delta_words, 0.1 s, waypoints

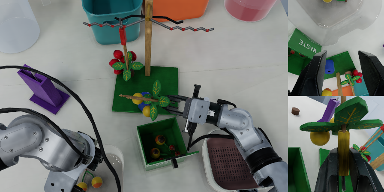R 44 542 262, -94 13 32, 22 -49 84, 12. L -114 526 137, 2 97 24, -89 -10 45, 42. Camera 682, 0 89 45, 100 0 0

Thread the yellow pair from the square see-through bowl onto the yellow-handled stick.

R right 0 tipaway 0 close 12 L left 2 down 10 near 9 tipnear 4 cw 11 tipleft 4 open 1
